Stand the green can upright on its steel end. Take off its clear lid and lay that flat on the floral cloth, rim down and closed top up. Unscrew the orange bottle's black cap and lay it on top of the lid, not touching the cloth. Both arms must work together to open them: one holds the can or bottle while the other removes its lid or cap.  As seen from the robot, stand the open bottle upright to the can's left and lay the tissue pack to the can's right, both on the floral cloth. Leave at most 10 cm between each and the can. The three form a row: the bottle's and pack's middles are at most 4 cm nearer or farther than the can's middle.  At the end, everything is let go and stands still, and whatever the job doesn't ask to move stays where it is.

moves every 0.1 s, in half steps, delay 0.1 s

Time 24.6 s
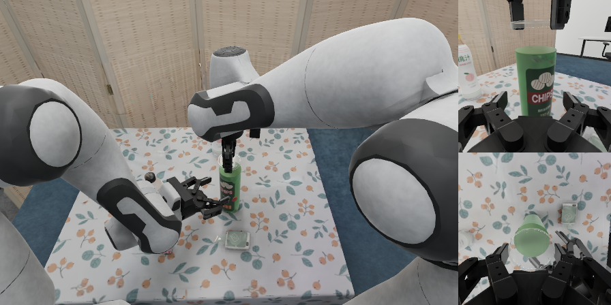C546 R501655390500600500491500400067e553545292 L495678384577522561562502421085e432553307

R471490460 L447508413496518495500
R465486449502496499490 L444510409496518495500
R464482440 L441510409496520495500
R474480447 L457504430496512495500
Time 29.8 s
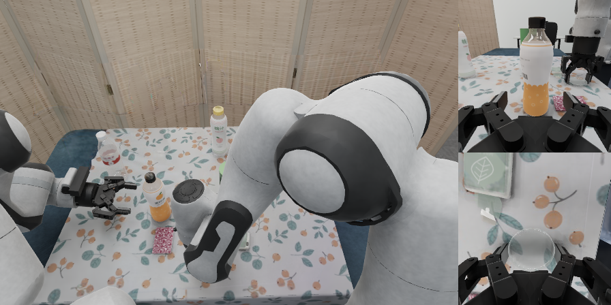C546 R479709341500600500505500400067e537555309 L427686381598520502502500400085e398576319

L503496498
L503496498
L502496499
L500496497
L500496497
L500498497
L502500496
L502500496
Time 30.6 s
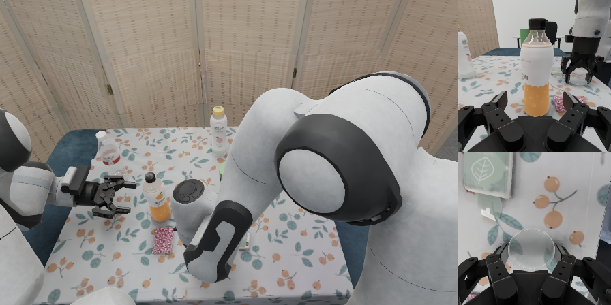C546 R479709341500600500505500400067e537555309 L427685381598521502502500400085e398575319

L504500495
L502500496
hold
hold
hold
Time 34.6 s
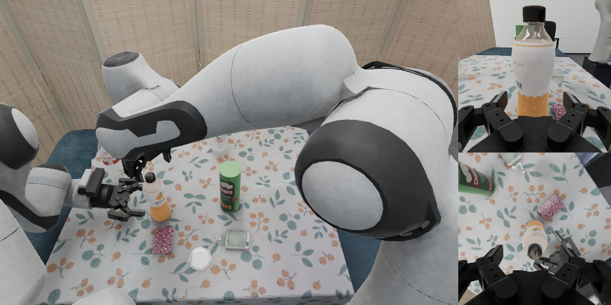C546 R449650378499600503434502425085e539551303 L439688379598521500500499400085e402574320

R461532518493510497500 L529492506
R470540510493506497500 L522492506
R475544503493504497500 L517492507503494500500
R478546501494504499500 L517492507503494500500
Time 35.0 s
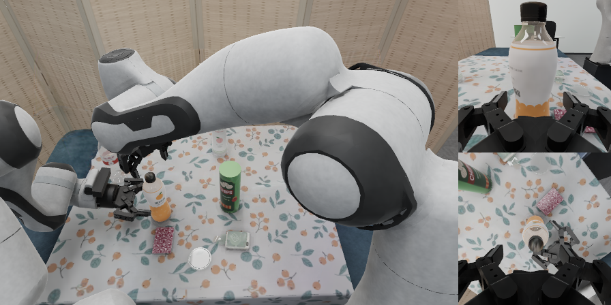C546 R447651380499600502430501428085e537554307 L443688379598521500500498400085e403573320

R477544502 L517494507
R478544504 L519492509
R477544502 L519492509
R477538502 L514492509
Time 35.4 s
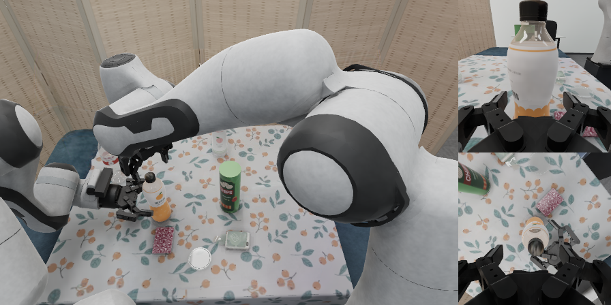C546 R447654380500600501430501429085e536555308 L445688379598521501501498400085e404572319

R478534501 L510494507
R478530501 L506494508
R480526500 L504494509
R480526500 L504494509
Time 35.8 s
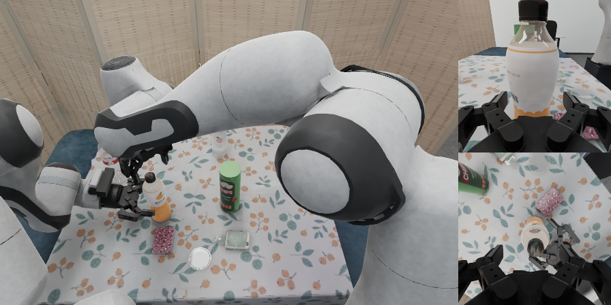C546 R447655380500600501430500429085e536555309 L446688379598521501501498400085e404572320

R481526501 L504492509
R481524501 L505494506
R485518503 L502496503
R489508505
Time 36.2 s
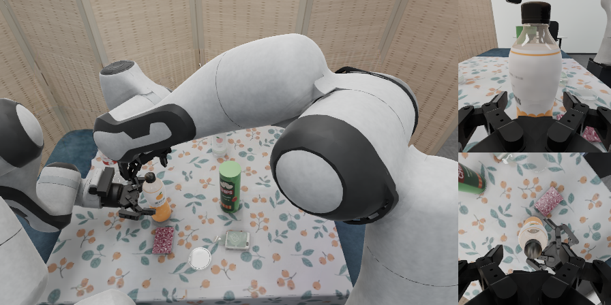C546 R445658380500600500429500429085e535556310 L446687380598521502503499400085e405572319

R495500506
R498494504
R501492502
R503494498
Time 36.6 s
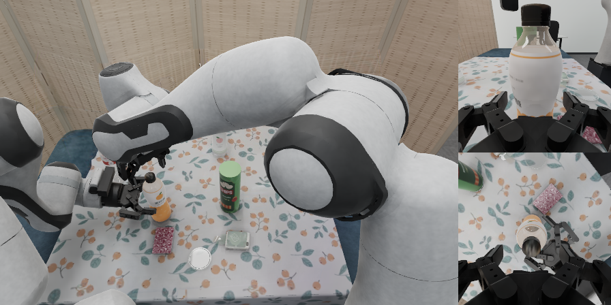C546 R444659381499600500429499429085e534557311 L447686380598521503503500400085e405571319

R505496496
R505498494
R505498494
R505498494
R505498494
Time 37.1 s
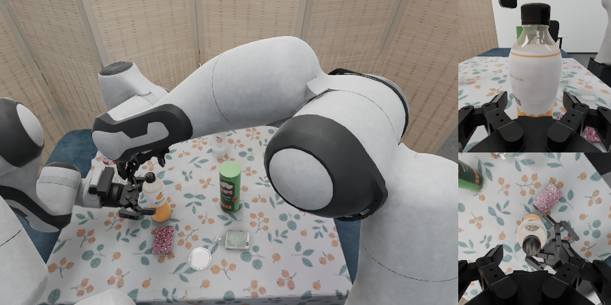C546 R443659381499600500429499429085e534557311 L446687380598521503503500400085e405571319

R504498495
R505498496
R503498498
R503498498
R503498498
R503498498
R503498498
R503498498
R504498499
R504498499
hold
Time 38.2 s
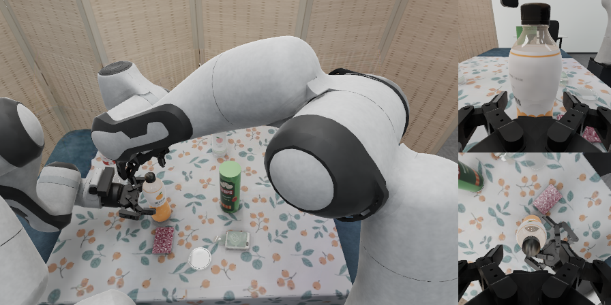C546 R444658381500600500429500429085e534557311 L446687380598521503503500400085e405571319

hold
hold
hold
hold
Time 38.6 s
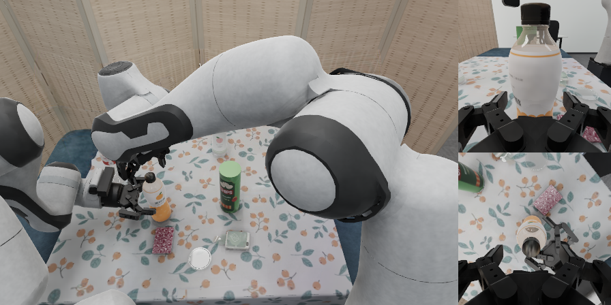C546 R444658380500600500429500429085e534557311 L446687380598521503503500400085e405571319

hold
R498500501500500500460 L501500502500500497460
R498500501500500500460 L501500502500500497460
R498500501500500500460 L500500500500500500460
R498500501500500500460 L500502500500500500460
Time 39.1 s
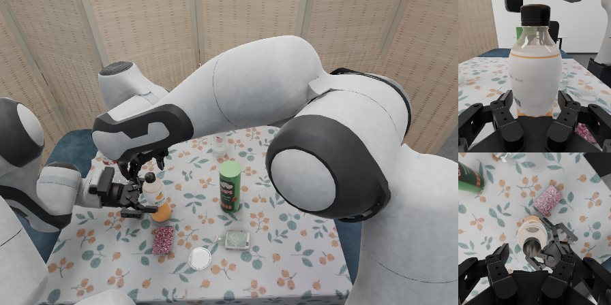C546 R444658380500600500429500429061e534557311 L446686380598521503503500400062e405571319

R498500501500500500460 L500502500500500500460
R498500501500500500460 L500502500500500500460
R498500501500500500472 L500502500500500500460
R498502501500500500473 L500502500500500500460
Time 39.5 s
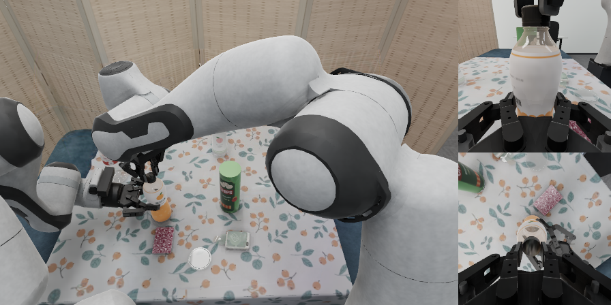C546 R444658380500600500429500429027e534557311 L446686380598521503503500400051e405571319

R498502501500500500473
R498502501
R498502501
R498502501
R498502501
R498502501500488500490 L500504500
R497502500500476500490 L500504500
R497502500500450500490 L500504500
R498502501498432501490 L500504500
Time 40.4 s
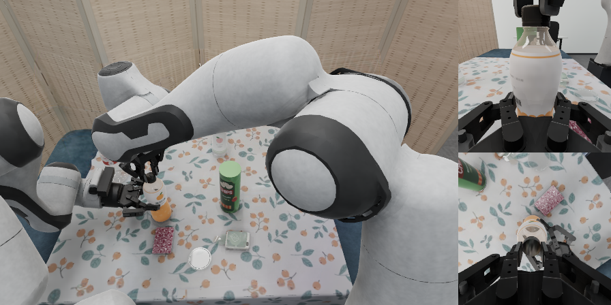C546 R444658380500600500434501425027e534557311 L446686380598521503503500400051e405571319

R498502501498406501490 L498504501
R498502501498390501490 L498504501
R497502502498374501490 L498504501
R497502502498366501490 L498504501
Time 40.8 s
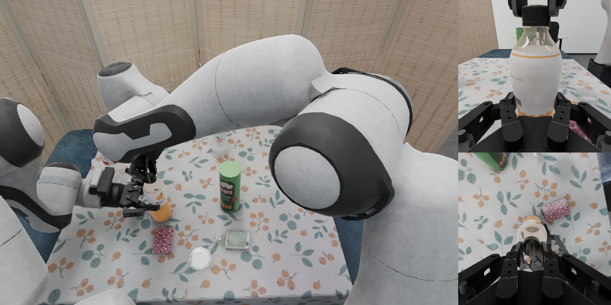C546 R444658380500600501474501403027e535557311 L447686380598520503503500400051e405571319

R497502502497362500490 L498504501
R497502502497360500490 L498504501
R497502502497368500490 L498504501
R497504502497378500490 L498504501
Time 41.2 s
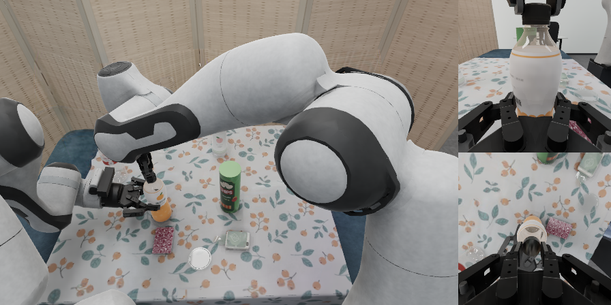C546 R445658380500600501543501410027e536557312 L447686380598520503503500400051e405571319

R497502502497402500490 L498504501
R496502505497422500490 L498504501
R496492505496440501490 L498504501
R496486505496454501490 L498504501
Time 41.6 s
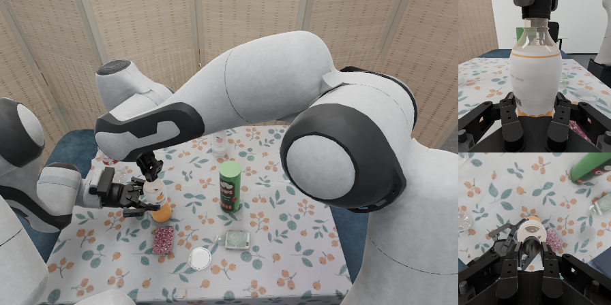C546 R445657380500600502579501438027e538557313 L447686380598520503503500400051e405571319

R496486505496468501490 L498504501
R496482505496480501490 L498504501
R496480505497488500490 L498504501
R495478504497490500490 L498504501
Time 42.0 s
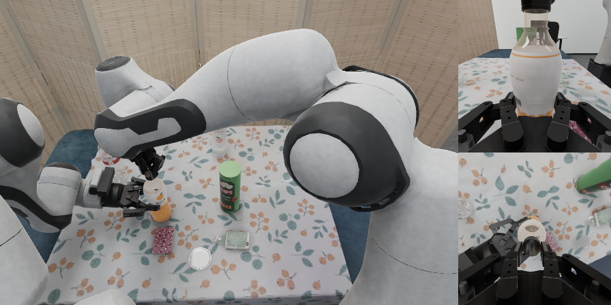C546 R445655380500600501589500454027e538557313 L447686380598520503503500400051e405571319

R495476504498492501490 L498504501
R497476502497492502490 L498504501
R498478501497494502490 L498504501
R500482500497494500490 L498504501
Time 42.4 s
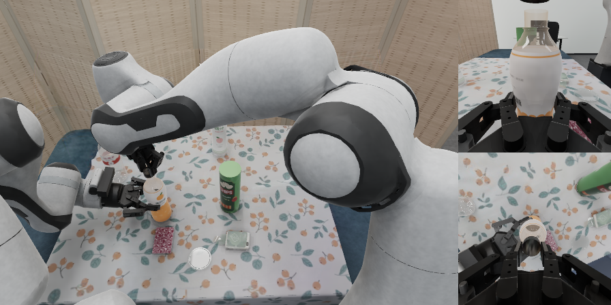C546 R444652380500600501590500456027e538557313 L447686380598520503503500400051e405571319

R500486500 L498504501
R499488498 L498504501
R499490498 L498504501
R499492498 L498504501
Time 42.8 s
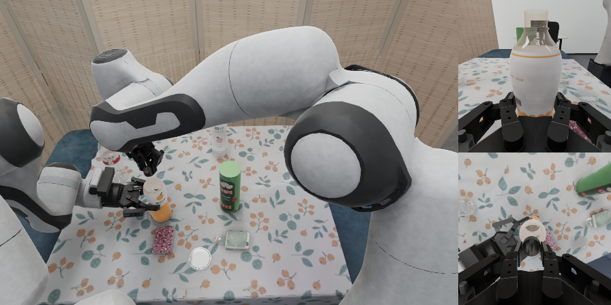C546 R444651381501600501590500456027e538556313 L447686380598520503503500400051e405571319

R499492498 L498504501
R499492498 L498504501
R499494498 L498504501
L498504501
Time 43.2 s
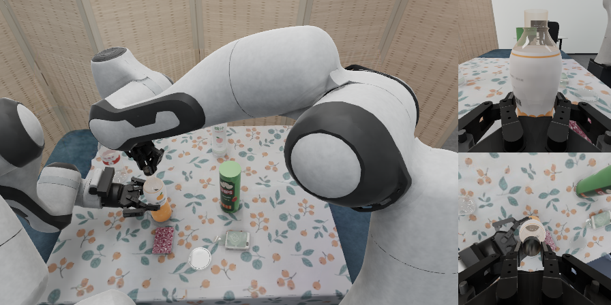C546 R444651381501600501591499458027e538556313 L447686380598520503503500400051e405571319

L498504501
R498500497 L498504501
R498502497 L498504501
R498502497 L498504501
L498504501
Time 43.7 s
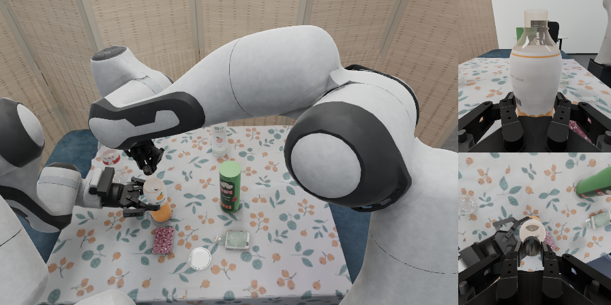C546 R444650381501600500591499458027e538556313 L447686380598520503503500400051e405571319

L498504501
L498504501
L498504501
R507494493498504501490 L498504501
R512488486500508500490 L498504501
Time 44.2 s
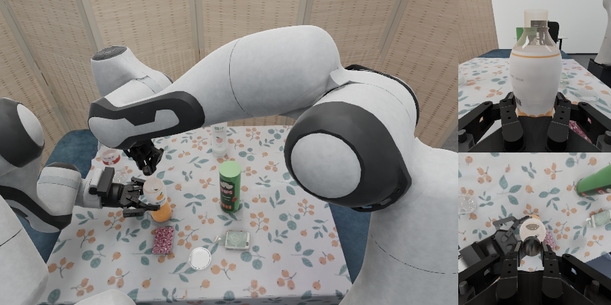C546 R444650380500600500591499458027e539556313 L447686380598520503503500400051e405571319

R527494468500514500490 L498504501
R542502452503520500490 L498504501
R557518436503528498490 L498490501
R569532428506534498490 L498476501
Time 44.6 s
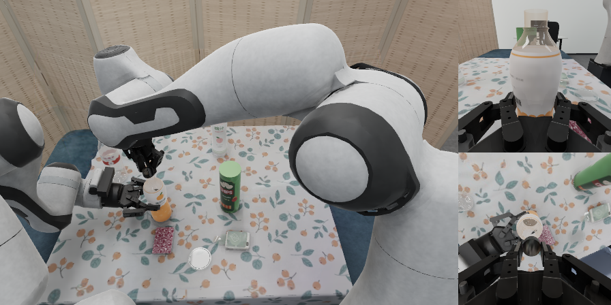C546 R446650377499600497589499454027e540555310 L447686380598520503503500400051e405571319

R561532438506530498490 L498472501
R561542441507530500490 L510466503498494501490
R561548444507532500490 L521462505498490501490
R558550448507532500490 L529460506498488501490
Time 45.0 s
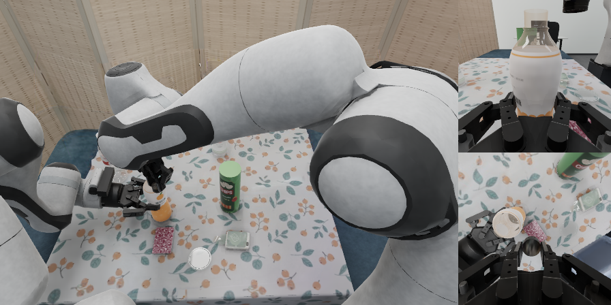C546 R453655367500600496582498443027e543550302 L447686381598520504504500400051e405571319

R558558448507534500490 L547460503498486501490
R558562448507536500490 L561460503500484503490
R558562451507536500490 L567460501500484503490
R558564451507536500490 L573462502500482503490
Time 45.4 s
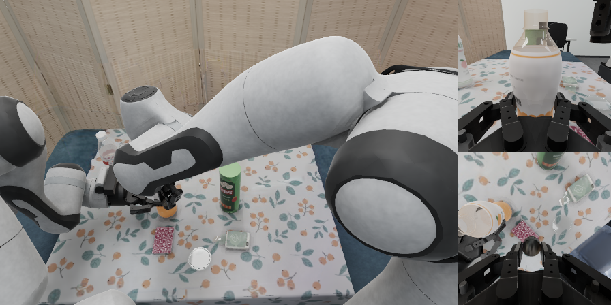C546 R460663360500600496573497432027e544548296 L452685384598519511511500401051e407570319

R558566453507536500490 L577464504501480504490
R555564457508534501490 L574466503501480504490
R553566457508534501490 L570466501501484504490
R553566457508536501490 L564466500501486504490
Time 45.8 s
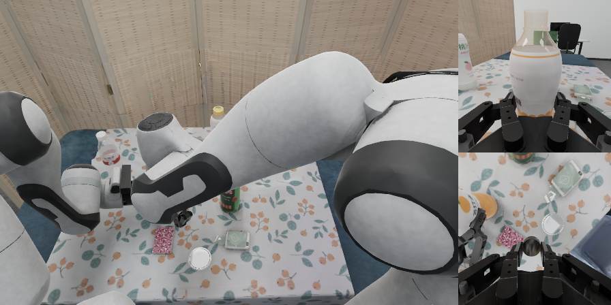C546 R467674353501600497562497421027e545547293 L462685388596519521521498402051e411567318

R548562460506534501490 L554466500504488505490
R546564462506534501490 L542478497504490505490
R542566462507534500490 L533488494504492505490
R533556471507528500490 L523490491502494503490
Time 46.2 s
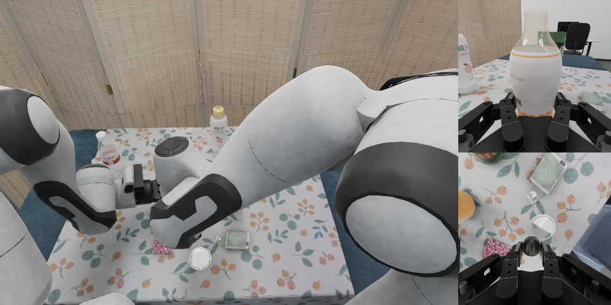C546 R474684346500600497549497413027e545547293 L469685390594520527527498404051e414566318

R524558475507524500490 L515492489
R513558483506522501490 L510494490
R505558486504520502490 L509496491
R496558491502514503490 L509496491
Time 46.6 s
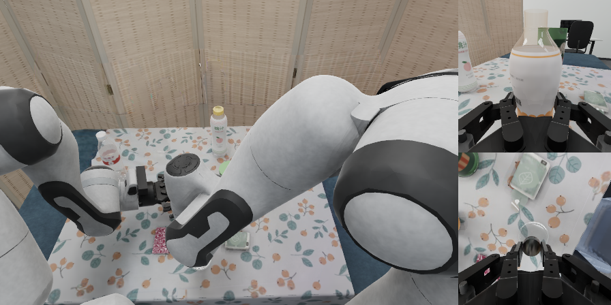C546 R479691343501600499537499407027e545547294 L471686390594521528529499404051e415566319

R490554493500510503490 L510494493
R486550495500506503490 L510494493
R486544495 L510494493
R483538497 L508496494
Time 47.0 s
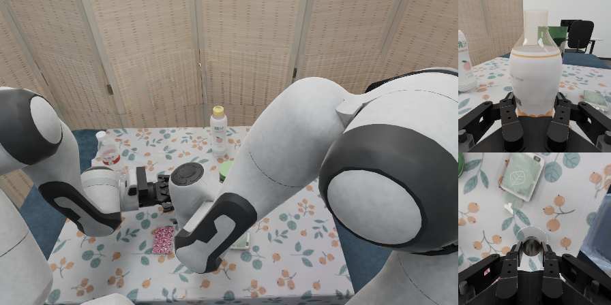C546 R481697342501600499533499405027e544549299 L471686390594521528529499404051e415566319

R482536499502504503490 L508498494
R482534499 L508498494
R482532499 L508500494
R480526497 L508500494
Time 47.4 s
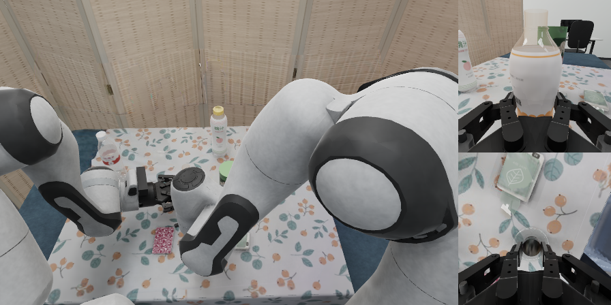C546 R481700342501600500532499405027e543550302 L471686389594521528529499404051e415566319

R482522499 L508498494
R480516500 L508498494
R480514500 L508498494
R480514500 L508498494
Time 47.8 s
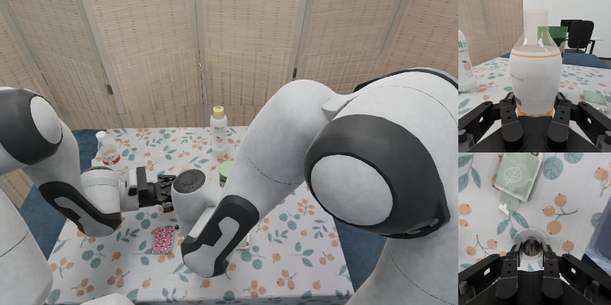C546 R481701342501600499531499405027e542551303 L471686389594521529529499404051e415566319

R480514500 L507498493
R483514500 L507498493
R487512499 L504498492
R494508502 L503498493
